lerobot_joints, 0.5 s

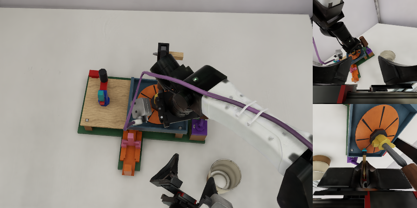R joints 39 108 91 -57 7 -65, 346 -90 112, 27 9 -96, 94 21 28, 9. L joints -90 96 46 53 -63 26, 160 -86 202, 89 -46 2, -41 -82 -40, 91. Camera -12 22 863, 44 -4 -90, -1 -100 4
{"right_j1.pos": 39.4, "right_j2.pos": 108.0, "right_j3.pos": 90.9, "right_j4.pos": -57.4, "right_j5.pos": 6.8, "right_j6.pos": -64.6, "right_grip.pos": 10, "left_j1.pos": -90.0, "left_j2.pos": 96.2, "left_j3.pos": 46.1, "left_j4.pos": 52.6, "left_j5.pos": -62.6, "left_j6.pos": 26.1, "left_grip.pos": 100}

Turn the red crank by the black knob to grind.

{"right_j1.pos": 38.6, "right_j2.pos": 106.6, "right_j3.pos": 88.7, "right_j4.pos": -55.2, "right_j5.pos": 5.2, "right_j6.pos": -64.9, "right_grip.pos": 0, "left_j1.pos": -90.0, "left_j2.pos": 96.2, "left_j3.pos": 46.1, "left_j4.pos": 52.6, "left_j5.pos": -62.6, "left_j6.pos": 26.1, "left_grip.pos": 100}
